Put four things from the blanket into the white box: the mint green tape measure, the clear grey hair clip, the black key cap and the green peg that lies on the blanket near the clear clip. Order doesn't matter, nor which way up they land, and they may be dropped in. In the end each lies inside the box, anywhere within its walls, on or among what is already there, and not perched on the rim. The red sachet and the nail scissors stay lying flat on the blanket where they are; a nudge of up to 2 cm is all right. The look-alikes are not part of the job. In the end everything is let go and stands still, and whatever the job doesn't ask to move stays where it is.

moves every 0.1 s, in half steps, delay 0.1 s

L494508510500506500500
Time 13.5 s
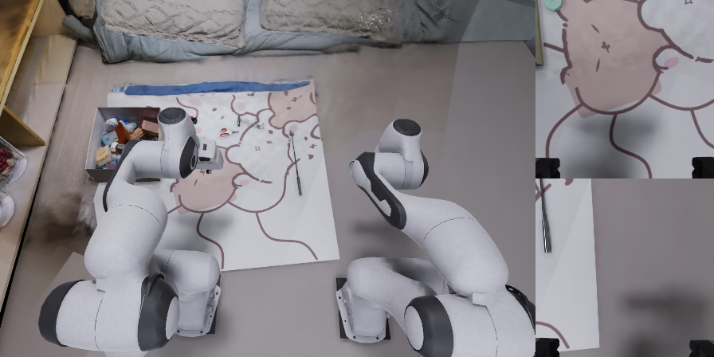C562 R591727371502600498600498500079e589641256 L441724377501600501600499497078e436641261

L489514519499510502500
L474534547496526502500
L456556572494538506500
L438580603490552508500
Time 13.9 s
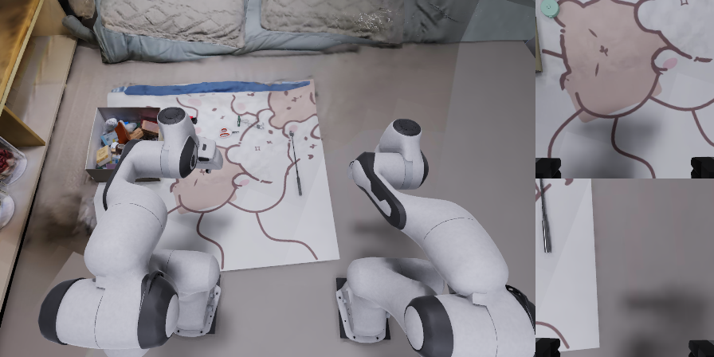C562 R591727371502600498600498500078e589641256 L440725379501600503600500491078e436640264

L428598627487562511500
L424608641484566511500
L422614647483570513500
L424614648483570513500
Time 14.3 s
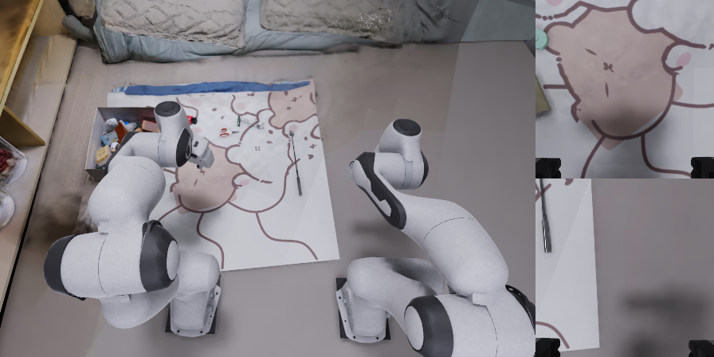C562 R591727371502600498600498500078e589641256 L430736394498600501592503461078e435635285

L426612649484570514500
L425608646486572512500
L425606644487572513500
L423606643487572513500
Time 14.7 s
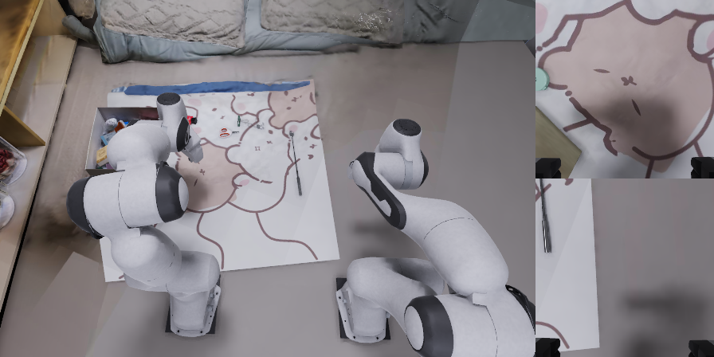C562 R591727371502600498600498500078e589641256 L420751414493600497573503431078e434637315

L418606642489572514500
L418606642490570513500
L418606642490570513500
L426600633489566510500
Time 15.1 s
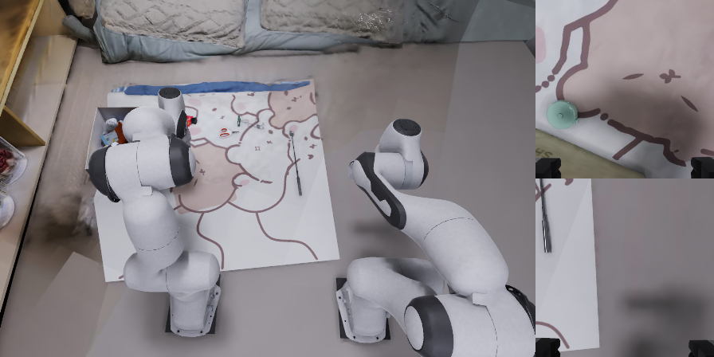C562 R591727371502600498600498500078e589641256 L409764433486599497543503410078e433647338

L434594624491560511500
L450576598493548508500
L463558576496536507500
L478536548497522505500
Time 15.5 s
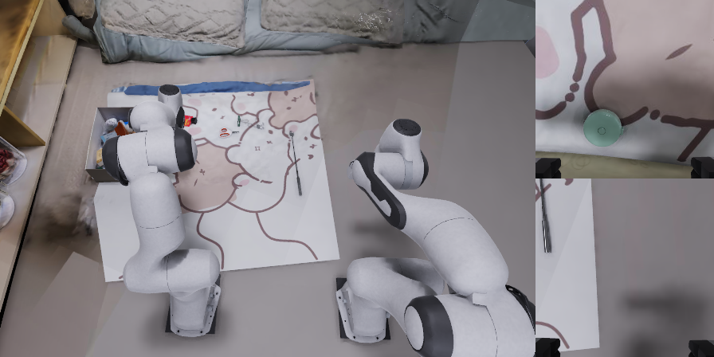C562 R591727371502600498600498500078e589641256 L400776448482598497517500401078e430659353

L488518528498514503500
L493508515498508503500
L495504509499506502500
L495506504
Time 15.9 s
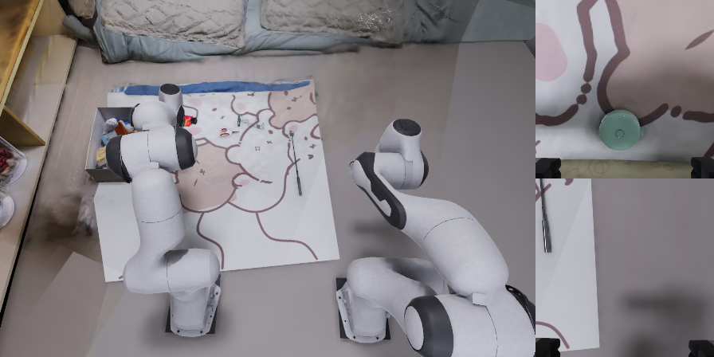C562 R591727371502600498600498500078e589641256 L399779452481598498511500401078e429663357

L495506504
L496508502
L496508502
L499506502
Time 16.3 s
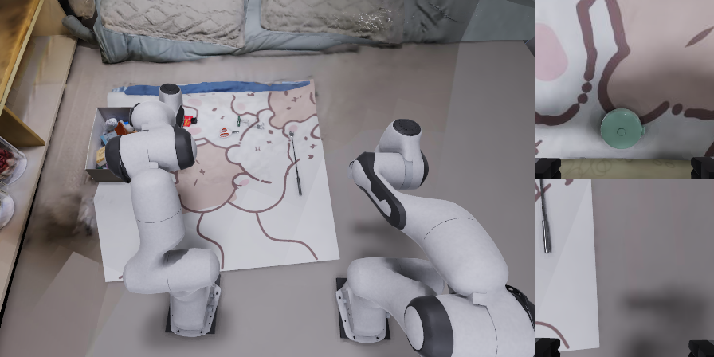C562 R591727371502600498600498500078e589641256 L398779453480598498509500400078e428664357

L499504502
hold
hold
hold
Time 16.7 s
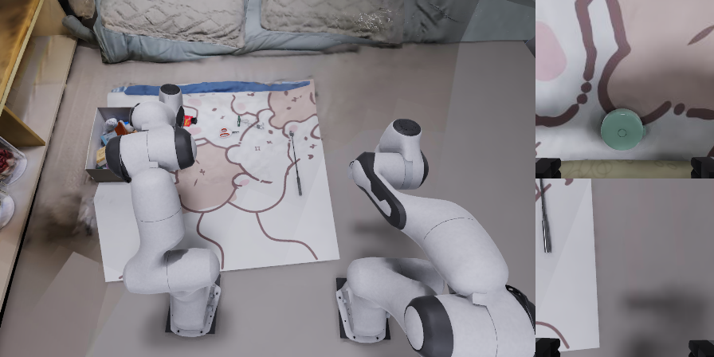C562 R591727371502600498600498500078e589641256 L398780453480598498509500400078e428664357

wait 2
L498508499
L496518500499500502500
L490546501500500504500
L486566503
L489560507
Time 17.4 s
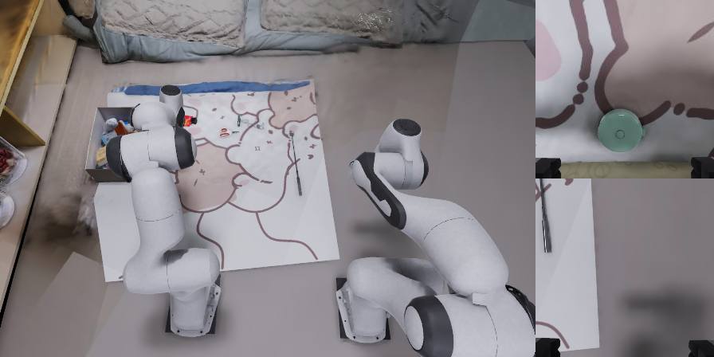C562 R591727371502600498600498500078e589641256 L398782452479598497508498400078e428666358

L485560510504498505500
L484552511503498507500
L485546510503496507500
L489532510504496505500
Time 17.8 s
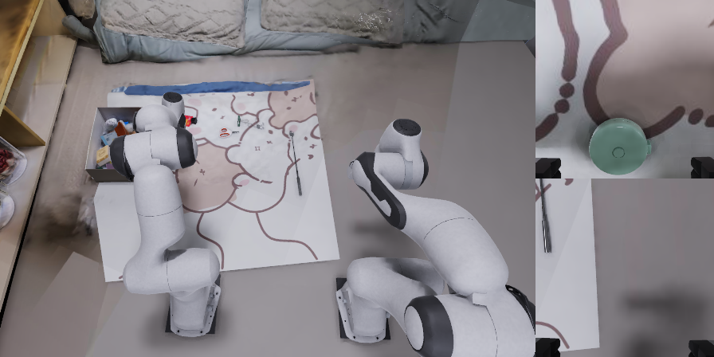C562 R591727371502600498600498500078e589641256 L396791452478598496507497400078e427671362

L489526510506496506500
L490522508507496504500
L491520506505496503500
L491520506505494503500
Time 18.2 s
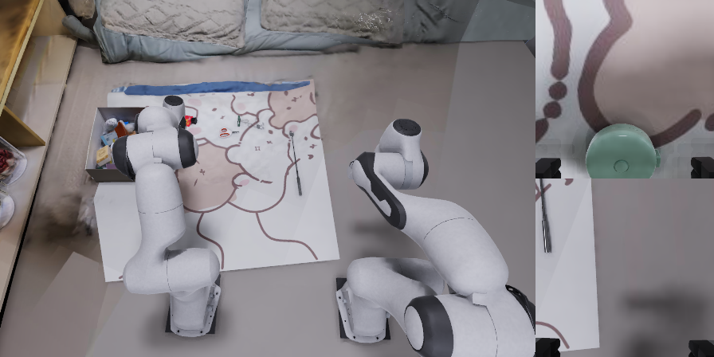C562 R591727371502600498600498500078e589641256 L395796453478597496506497400078e427674364

L491520506505494503500
L490520505505496503500
L491518506505496503500
L491514506505496503500
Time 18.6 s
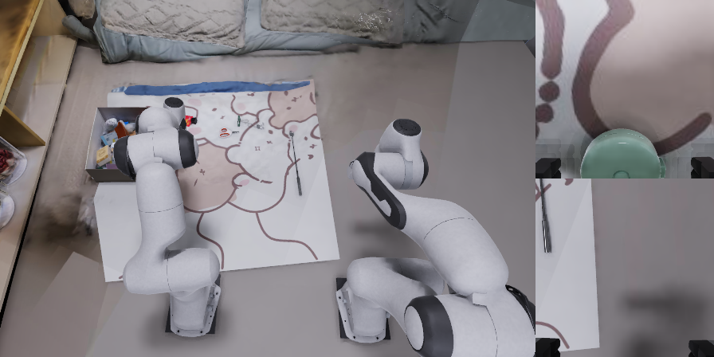C562 R591727371502600498600498500078e589641256 L395798453477597496507497400078e426676365

L492510505505496503500
L494506506505496503500
L494502506505496503500
L494502506505496503500
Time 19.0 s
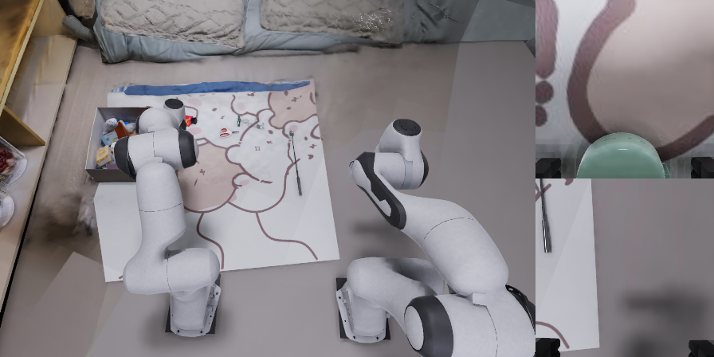C562 R591727371502600498600498500078e589641256 L394800453477597496507497400078e426677365

L494502506505496503500
L495502504505496503500
L495502504503496502500
hold
hold
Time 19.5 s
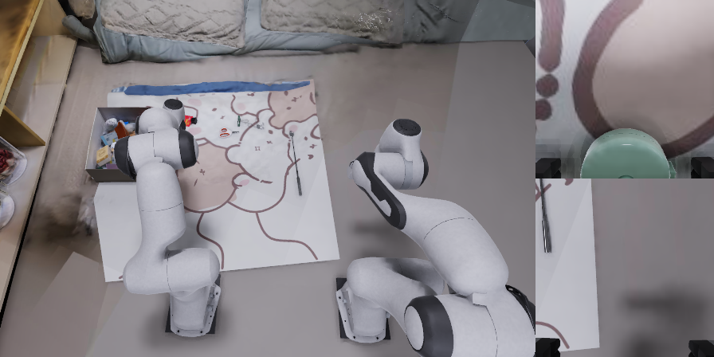C562 R591727371502600498600498500078e589641256 L393800453477597497508499400078e426677366

hold
hold
hold
hold
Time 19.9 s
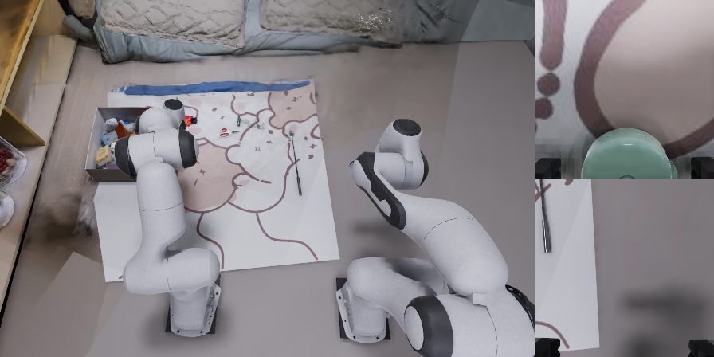C562 R591727371502600498600498500078e589641256 L393800454477597497509499400078e426677366

hold
hold
hold
L501500498500500500495
L501500498500500500495
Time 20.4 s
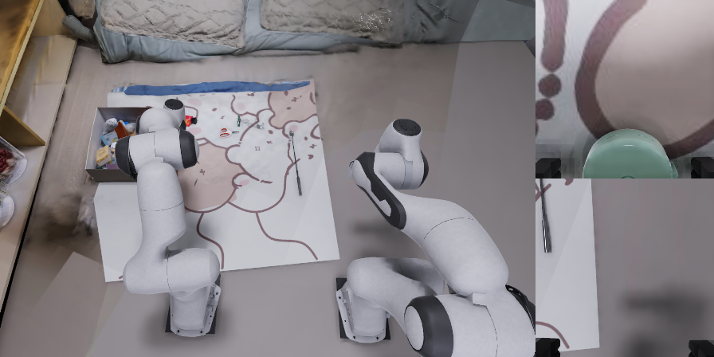C562 R591727371502600498600498500078e589641256 L394800454476597497508499400077e426677366

L501500498500500500491
L501500498500500500491
L501500498500500500495
L501500498500500500491
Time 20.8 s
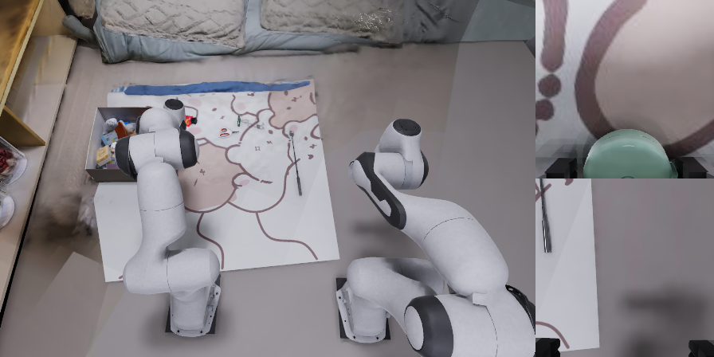C562 R591727371502600498600498500078e589641256 L394800454476597497508499400059e426677366

L501500498500500500491
L501500498500500500491
L499500497500500500491
L498500499500500500495
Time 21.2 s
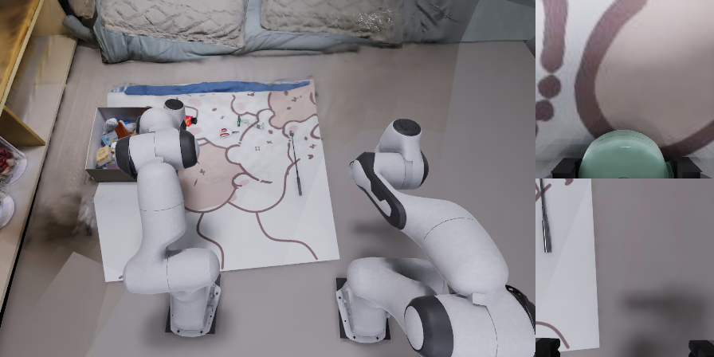C562 R591727371502600498600498500078e589641256 L394800454476597497508499400052e426677366

L499500497500500500495
L501492498500500500495
L503486499500500500506
L510460499
L516432500
L528386500
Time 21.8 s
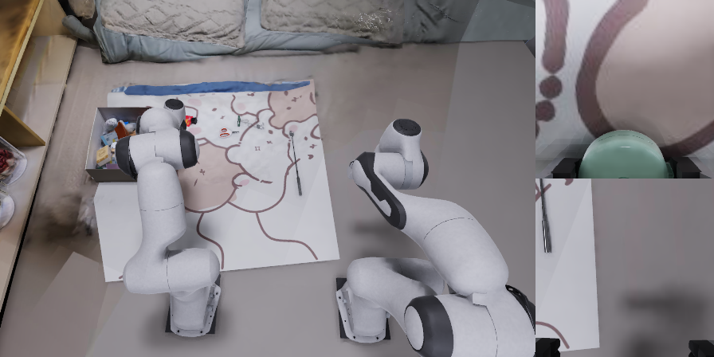C562 R591727371502600498600498500078e589641256 L394799454476597498508500400052e427676365

L535348496
L541318490
L543306484498498496500
L512328477498490492500
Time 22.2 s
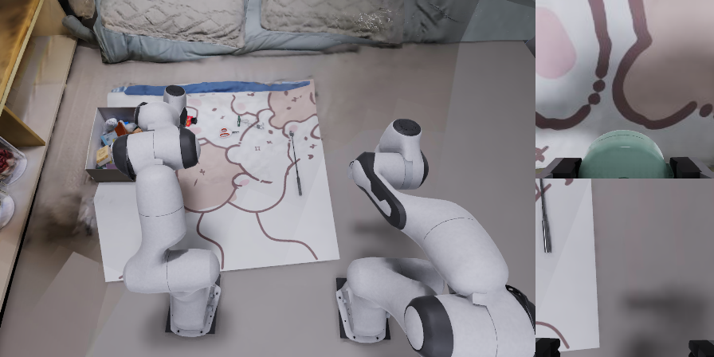C562 R591727371502600498600498500078e589641256 L398781458475597499508501400052e429668360

L482356475501484487500
L425408478502472478500
L380450486505464468500
L344484494506460464500
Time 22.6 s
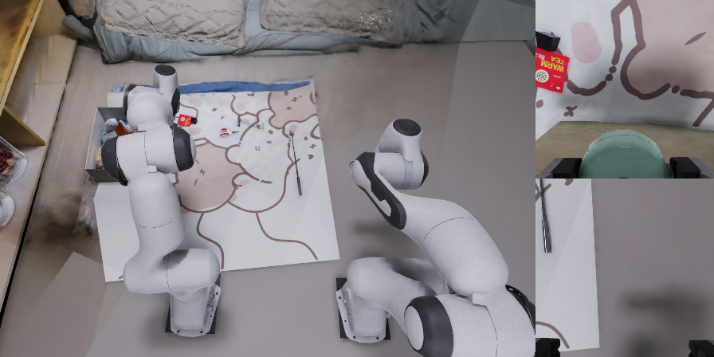C562 R591727371502600498600498500078e589641256 L393760457478598498519502402052e428659353

L330500507507460462500
L349524518506468466500
L373544528506474471500
L414560534505486477500
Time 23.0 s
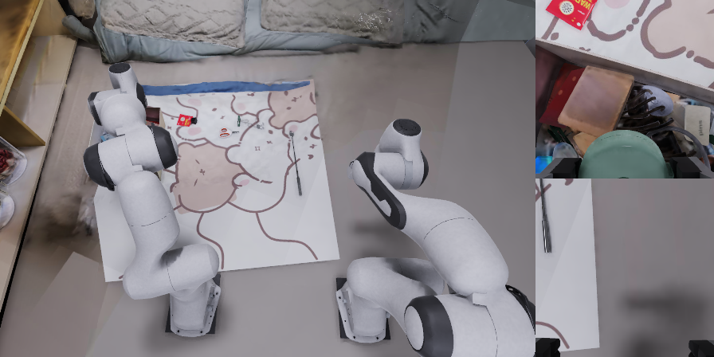C562 R591727371502600498600498500078e589641256 L366759454491600498540502409052e416663354

L446568535503496483500
L473556533504502486500
L488540528503504488500
L498516522505504489500
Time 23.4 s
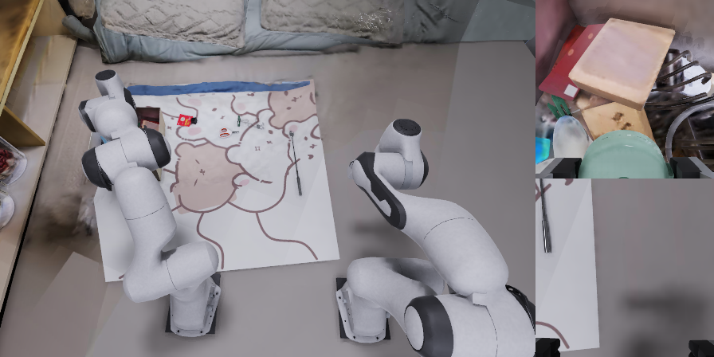C562 R591727371502600498600498500078e589641256 L355769456495600498546500411052e409673358

L501498517505504489500
L503490511505504489500
L504488509505504489500
L505490508505504489500
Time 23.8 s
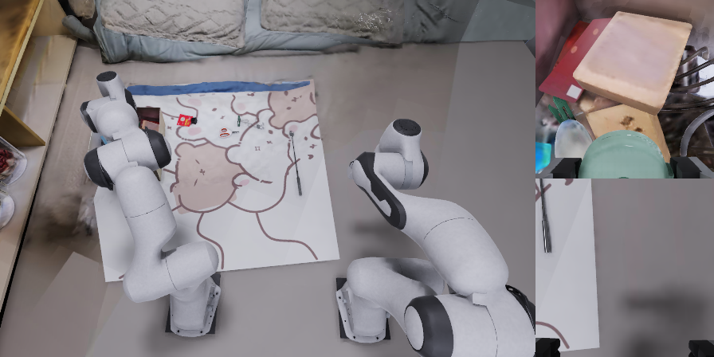C562 R591727371502600498600498500078e589641256 L354771458495600498546500411052e408676360

L506490506505504489500
L504492505503504490500
L502494501502502492500
hold
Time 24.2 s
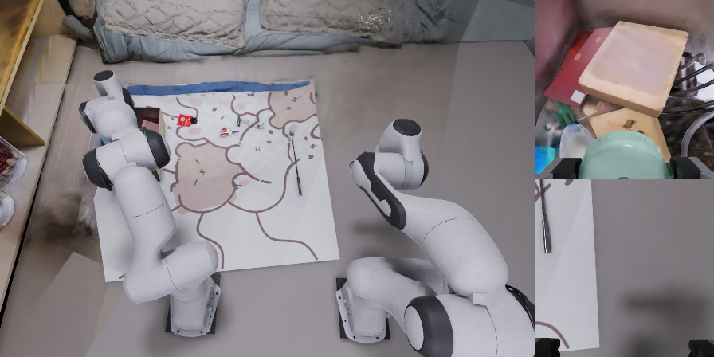C562 R591727371502600498600498500078e589641256 L355770459499600500545500411052e408676360

hold
hold
hold
hold
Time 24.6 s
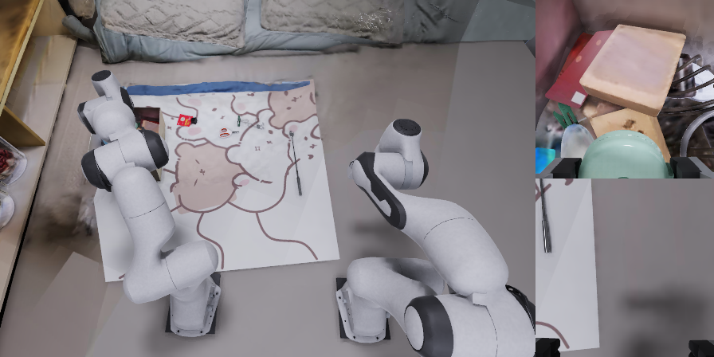C562 R591727371502600498600498500078e589641256 L355770459501600500545500410052e407676359

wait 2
L500502500499500502518
L500502500499500502518
L500502500499500502512
hold
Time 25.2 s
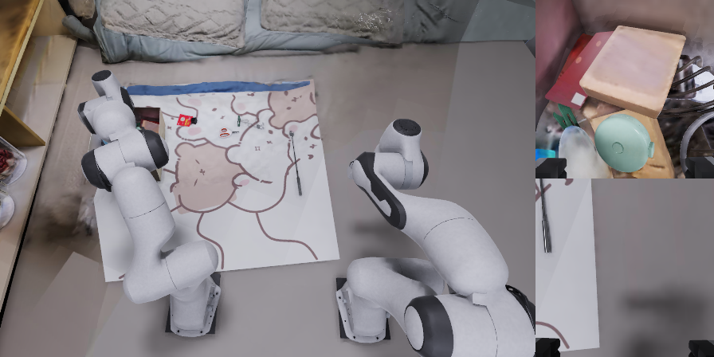C562 R591727371502600498600498500078e589641256 L355770459501600500544500410071e407676359

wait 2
L502490501
L503480502
L516458508499504502500
L527436514499506502500
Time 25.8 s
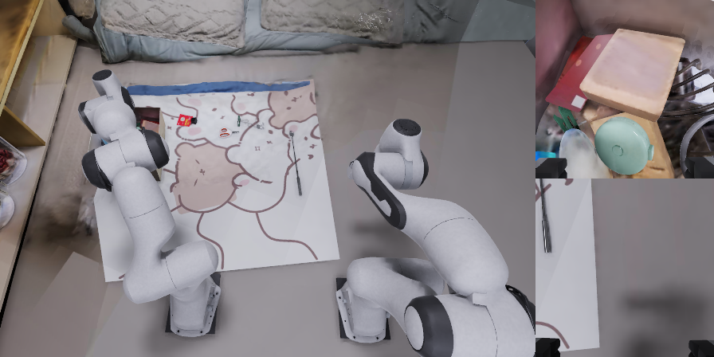C562 R591727371502600498600498500078e589641256 L356769459501600500544500410070e408676359

L558430528503518502495
L583430541505530503495
L615452553507548504491
L633476562506558506491
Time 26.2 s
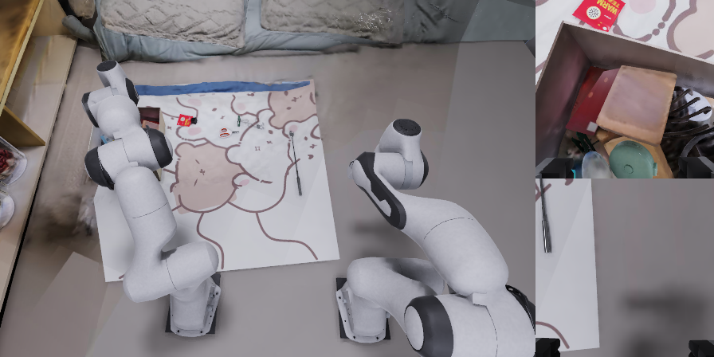C562 R591727371502600498600498500078e589641256 L364762465501600502535502406062e411674360

L637504564505558508491
L632520568506552509500
L614542567508538507500
L601560568506526506500
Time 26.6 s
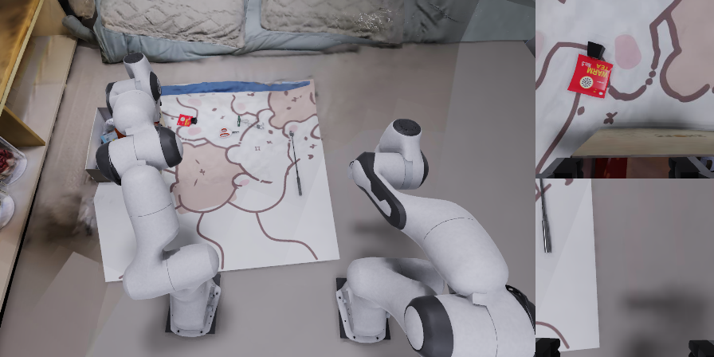C562 R591727371502600498600498500078e589641256 L388761475501600504509504400051e417674362

L590572568504514505500
L584580570504508505500
L575574569503502507500
L568566565503500507500
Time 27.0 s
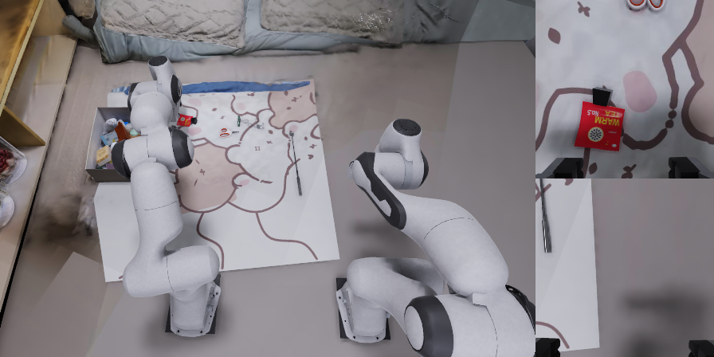C562 R591727371502600498600498500078e589641256 L404771482502600505499505400051e423682368

L548548555504498505500
L531532542504496505500
L508514529504496505500
L494500517501496505500
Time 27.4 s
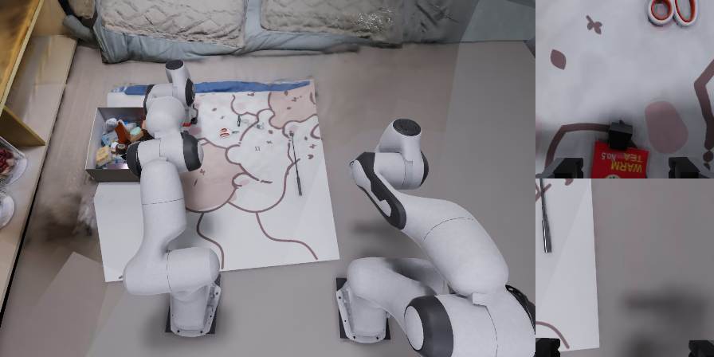C562 R591727371502600498600498500078e589641256 L414780489502600506498506400051e426692372

L489492510501496505500
L489492507501496505500
L490494505501496505500
L490496505500496504500
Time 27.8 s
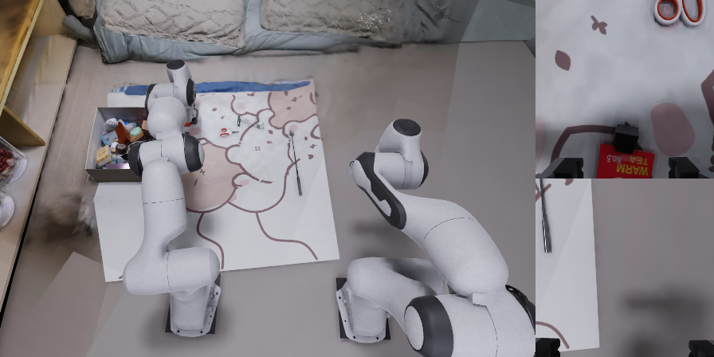C562 R591727371502600498600498500078e589641256 L414780490501600506498506400051e427694373

L492496505
L495498504
hold
hold
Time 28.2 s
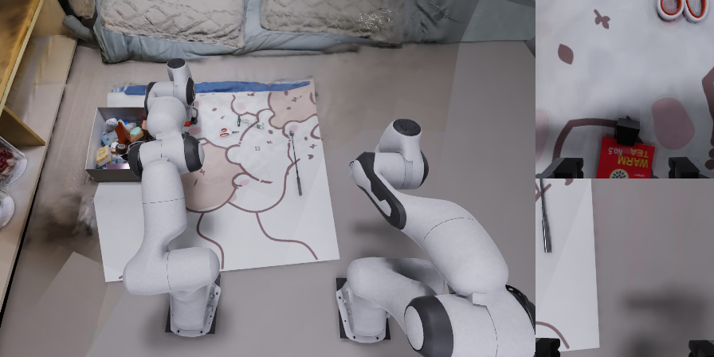C562 R591727371502600498600498500078e589641256 L413779491499600506500506400051e426695373

hold
hold
hold
hold
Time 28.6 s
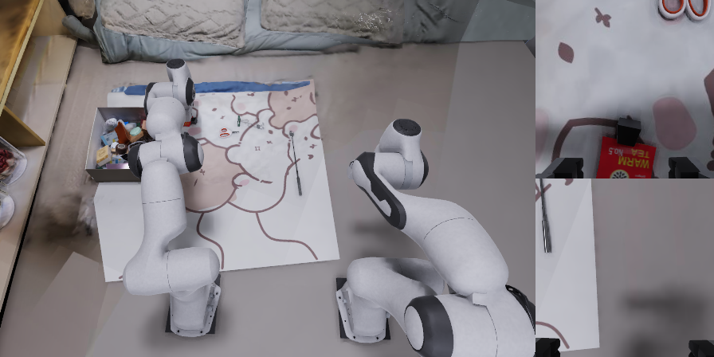C562 R591727371502600498600498500078e589641256 L413780491499600506500506400051e426696373

hold
L501508503502506501500
L500518507503512502500
L498542515505524503500
L495560523508534502500
L495554523506528501500
L494556522507522500500
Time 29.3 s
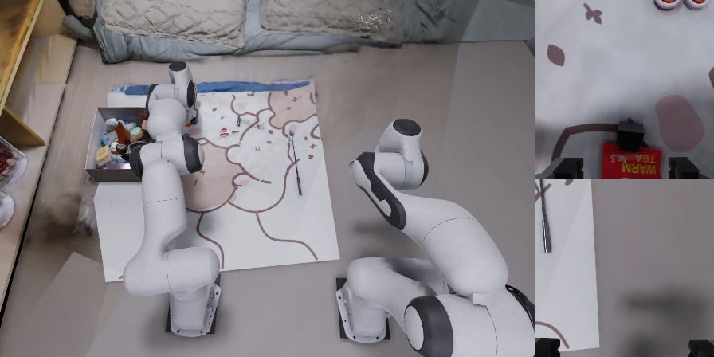C562 R591727371502600498600498500078e589641256 L413784492498600507491506401051e426699374

L495550520507518500500
L496536519506516501500
L498528515506512501500
L500520512504508500500
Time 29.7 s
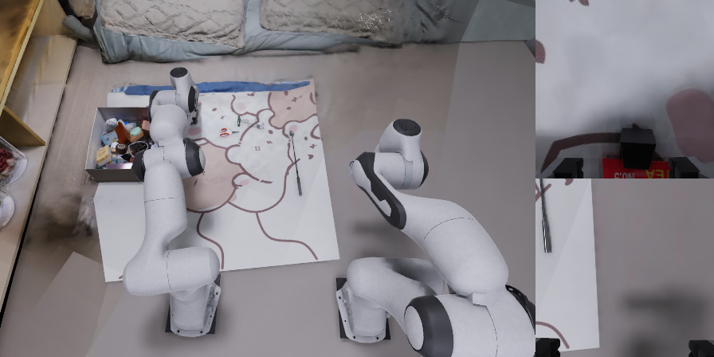C562 R591727371502600498600498500078e589641256 L413792493499600508484507402051e425706375

L500516507504508500500
L501514503503506499500e487510499
L501514498500506500500e487504499
L502514497
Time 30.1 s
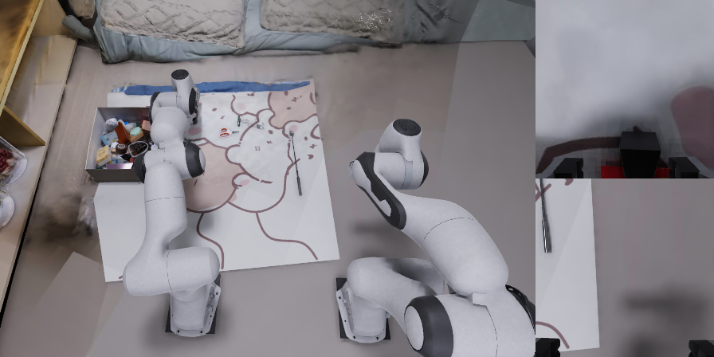C562 R591727371502600498600498500078e589641256 L413795493498600508482507402051e425709375

L501516494
L502516492
L507516492498502499500
L508516491
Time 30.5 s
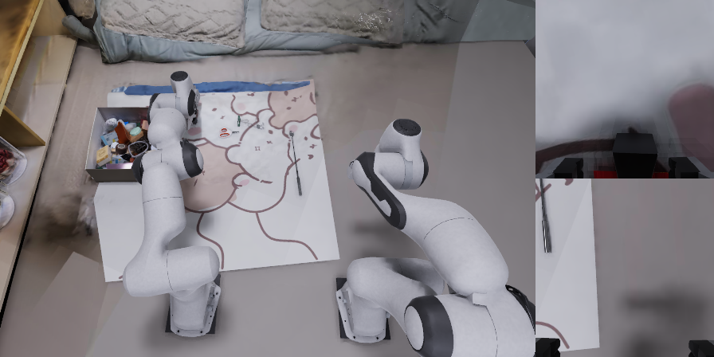C562 R591727371502600498600498500078e589641256 L412797492499600507482507402051e423710375

L507512492
L506508494
L506504494
L505502496
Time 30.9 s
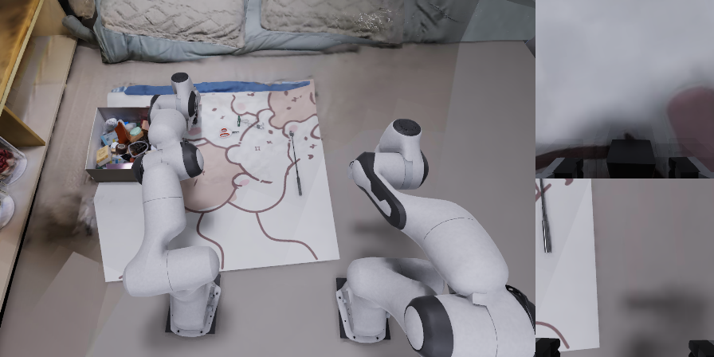C562 R591727371502600498600498500078e589641256 L412798492499600506481506402051e423710375

L505502496
L503502495
L503502495
L502498497
L500496496
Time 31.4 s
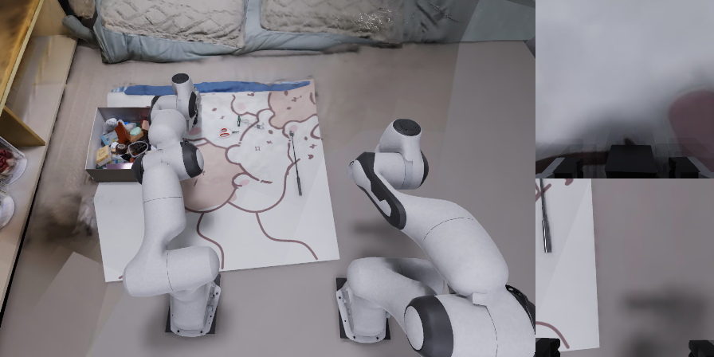C562 R591727371502600498600498500078e589641256 L413799492499600507481507402051e423710375

L499492497
L499490497
L499492497
L499494497
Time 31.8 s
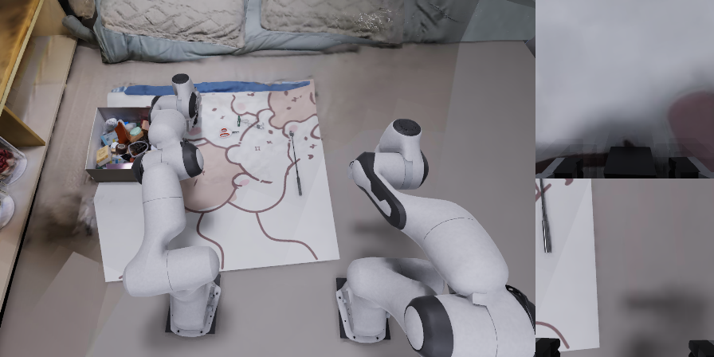C562 R591727371502600498600498500078e589641256 L413799492499600507481507402051e423710375

hold
hold
hold
hold
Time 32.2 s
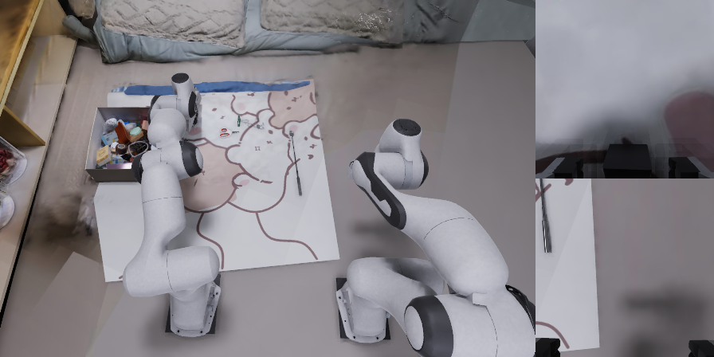C562 R591727371502600498600498500078e589641256 L413798491499600507481506402051e423708375

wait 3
L499500502500500500495
L499500502500500500495
L499500502500500500491
L499500502500500500491
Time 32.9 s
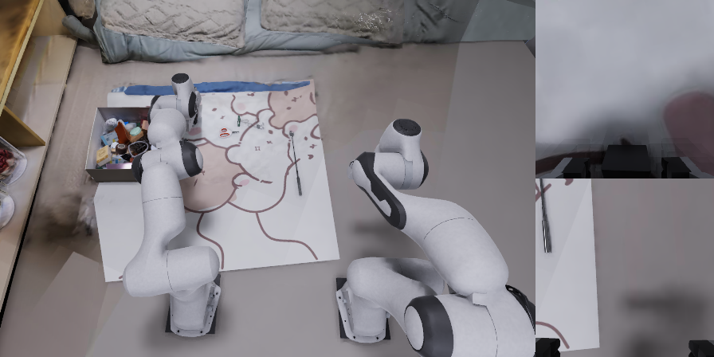C562 R591727371502600498600498500078e589641256 L413798491499600506481506402042e423708375

L499500502500500500495
L499500502500500500491
L499500502500500500491
L499500502500500500491
